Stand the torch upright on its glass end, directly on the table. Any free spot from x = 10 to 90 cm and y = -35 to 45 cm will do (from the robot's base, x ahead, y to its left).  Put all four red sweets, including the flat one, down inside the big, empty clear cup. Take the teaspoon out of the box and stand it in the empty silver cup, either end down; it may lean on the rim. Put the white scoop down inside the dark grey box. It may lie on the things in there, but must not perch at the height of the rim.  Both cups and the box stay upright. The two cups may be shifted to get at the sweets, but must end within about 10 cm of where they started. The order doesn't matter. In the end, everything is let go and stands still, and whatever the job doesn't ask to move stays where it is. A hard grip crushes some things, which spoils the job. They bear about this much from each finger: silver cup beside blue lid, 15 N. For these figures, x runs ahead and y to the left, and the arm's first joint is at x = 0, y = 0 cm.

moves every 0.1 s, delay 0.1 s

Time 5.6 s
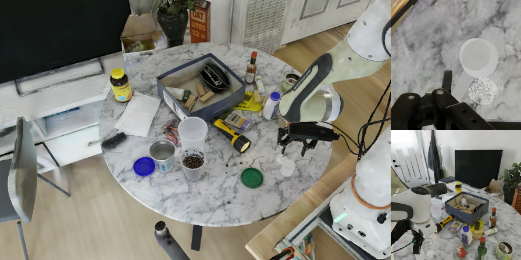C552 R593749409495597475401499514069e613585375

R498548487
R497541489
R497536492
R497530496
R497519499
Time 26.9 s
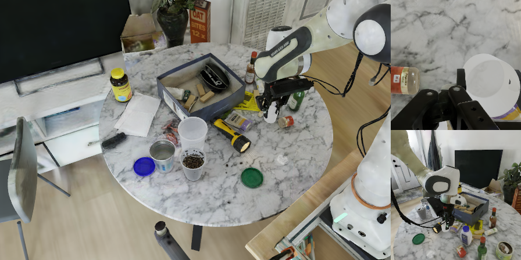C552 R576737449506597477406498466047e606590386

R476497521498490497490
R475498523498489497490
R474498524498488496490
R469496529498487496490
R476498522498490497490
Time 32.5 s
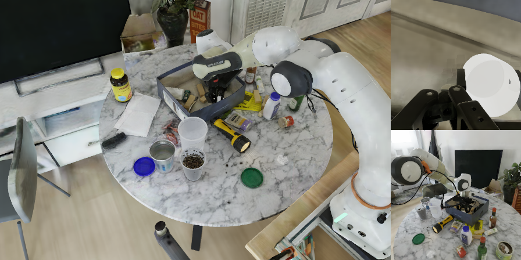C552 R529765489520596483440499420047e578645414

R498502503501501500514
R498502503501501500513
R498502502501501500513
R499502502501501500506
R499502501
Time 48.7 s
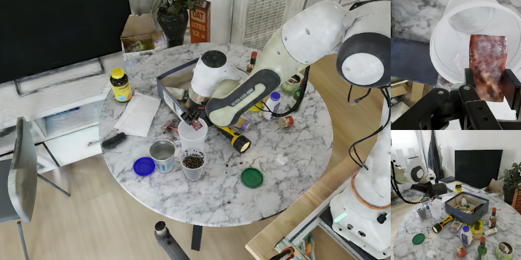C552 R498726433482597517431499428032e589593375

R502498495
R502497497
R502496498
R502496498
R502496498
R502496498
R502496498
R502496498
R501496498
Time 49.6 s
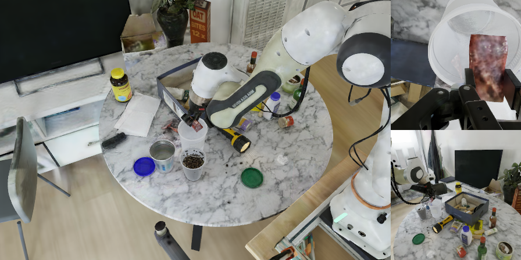C552 R499726432481597517432500427032e589593375

R501496499
R501498499
hold
hold
hold
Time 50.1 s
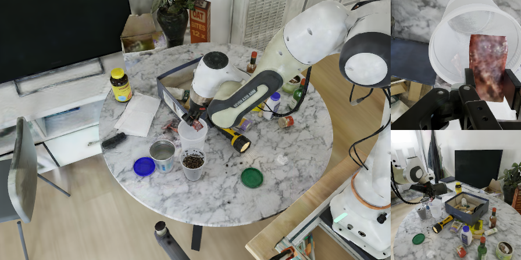C552 R499726431481597517432500427032e590593375

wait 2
R499514502
R499529505
R499529505
R496540509
R493546512
R491546513
R488545515
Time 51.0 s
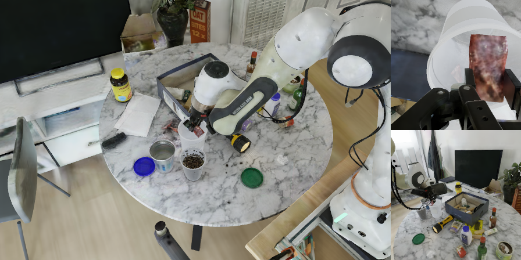C552 R500735431481597517432500426032e585597377

R485542516
R486530514
R488520512
R490512511
R491507510
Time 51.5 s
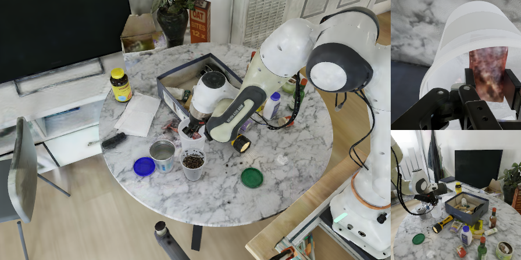C552 R499746433481597517433500426032e579603381

R492506509501501500514
R494506508501501500506
R494507507500502500506
R494507507
R494507507
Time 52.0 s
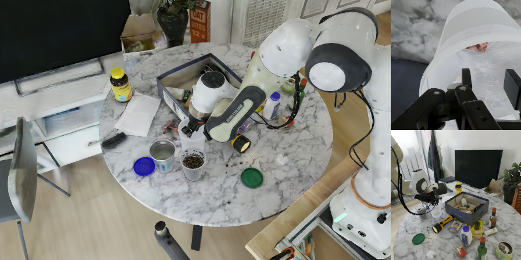C552 R498746434481597517433500426038e579603381

R494507507
R494507506
R494507506
R495507506
R496506505
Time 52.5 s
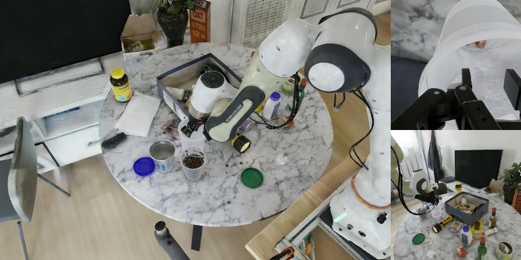C552 R497746434481597517433500426038e578604381

R497506505
R499496503
R500487501
R500469501499499497500
R501454502498497494500
R496438509495492488500
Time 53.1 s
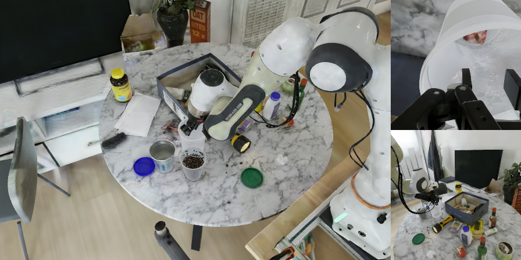C552 R497743435481597517433500426038e579603381

R489429516494488484500
R478431528493486482500
R469440537493485481500
R465472538493485483500
R462503538494486484500
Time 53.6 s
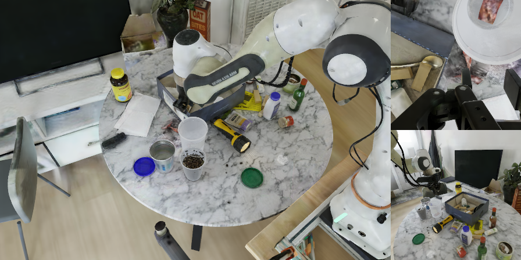C552 R493717443499599512446510417038e584599380

R462527537495487485500
R468546532496488485500
R473554526497488485500
R477556521498488486500
R480542514498491489500
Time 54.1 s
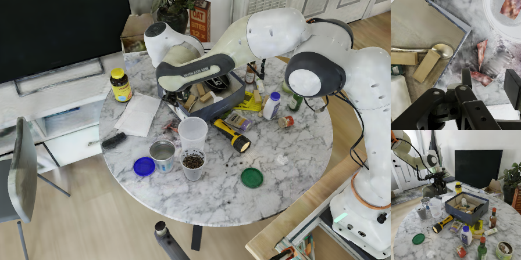C552 R485724453516598510462515409038e571616388

R483540511499493492500
R487540509499494493500
R490540508499494494500
R492537507499495494500
R494533506500497496500
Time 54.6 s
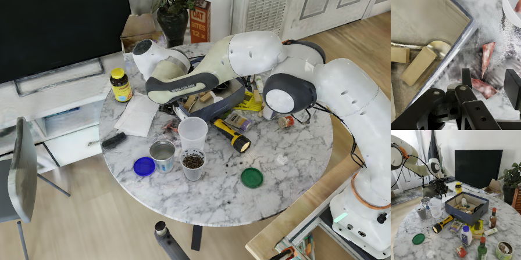C552 R481739456524596511471518406038e563633392

R495528506500498497500
R496523505
R497519504
R497516504
R498514503
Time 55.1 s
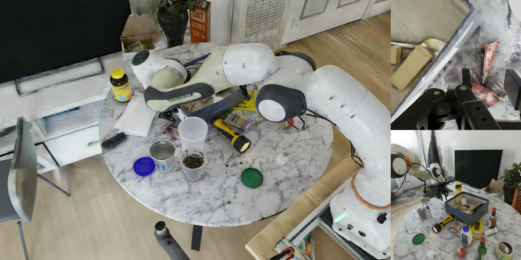C552 R480748457526596511473518405038e560642393

R498513503
R498513503
R498514503
R498512503
R498510503
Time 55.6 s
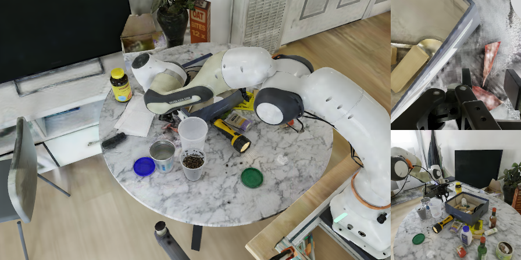C552 R480752457526596511473518405038e560645393

R498507503
R498505503
R498504502
R498504502
R498504502
R499504502
R499505502
R499505502
R499505502
R499505502
R499505502
R499505502
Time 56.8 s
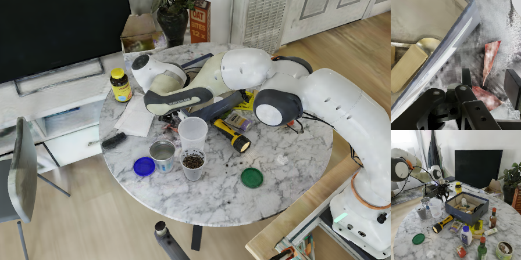C552 R480753457526596511473518405038e559646393

R500504502
R500503501
hold
hold
hold
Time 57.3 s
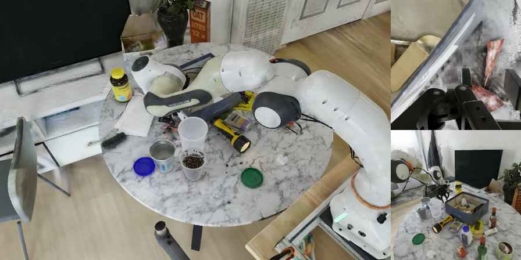C552 R479754458526596512474519405038e559648393

R501498499
R501499499
hold
hold
hold
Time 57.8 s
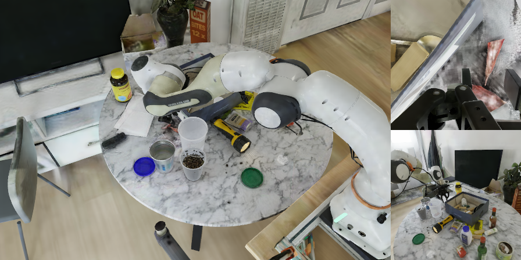C552 R479754458527596512474519405038e559649393

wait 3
R501513499
R501525499
R501532499
R499533500
R496529501
R495523502
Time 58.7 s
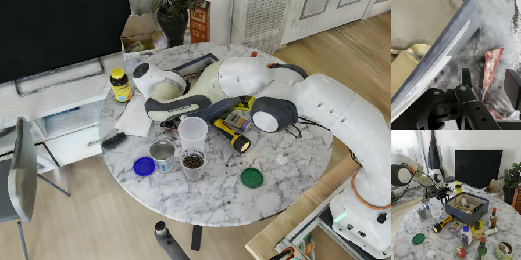C552 R481762456529595510475518405038e558653393

R494518503501501503500
R494514503501501503500
R493512503501501503500
R494512502501501503500
R494512502501501503500
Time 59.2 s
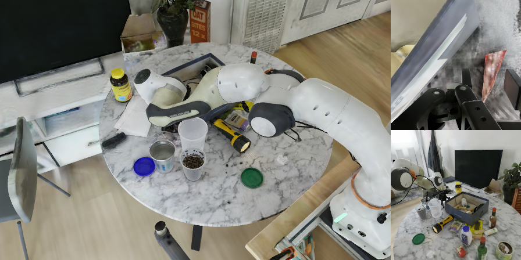C552 R482768456529595510475518405038e558659393

R494512502501501503500
R494509502501501503500
R494507502501501503500
R494504502
R495503502
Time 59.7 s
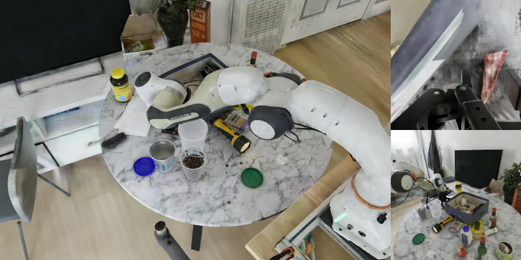C552 R481771456529595511475518405038e558661393

R495502502
R495503502
R495503502
R495503502
R495503502
R496502502
R496502501
R496502501
R496502501
R496502501
R496502501
R496502501501501502462
R497502501501501502462
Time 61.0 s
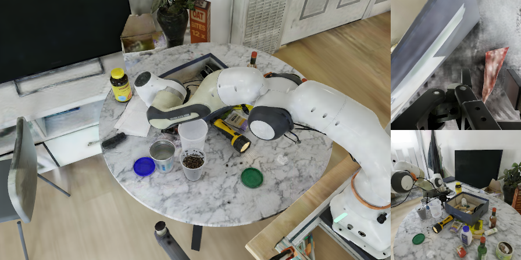C552 R481771457528595511475518405036e558662393

R498502500500501501466
R499502500500501501477
R499502499500501501487
R500502499500501501489
R499502499500501501489
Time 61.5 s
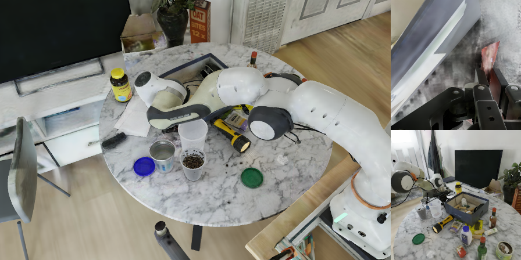C552 R480771457527596512475519405011e558661393

R500502499500501501489
R500502499
R500502499
R500502499
R500502499
R500492499
R500481499
R501461498
R503441497
R505424496
R509415494
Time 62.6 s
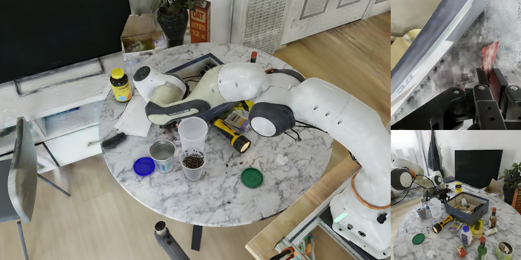C552 R477763459524596513475519405011e558656393

R513412491498501497490
R516413488497500496490
R517415485497496500490
R518417484496493504490
R522418480495489508490
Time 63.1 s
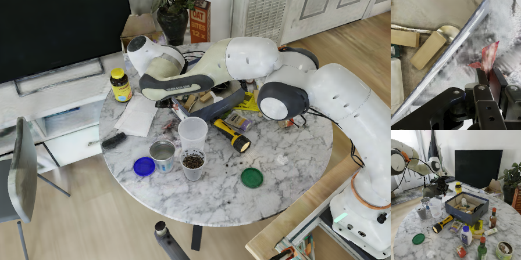C552 R476732460522597514474520406011e562636391

R525419477494485512490
R535427466494483514490
R544435455493481515490
R541457458495486510490
R543483455496487508490
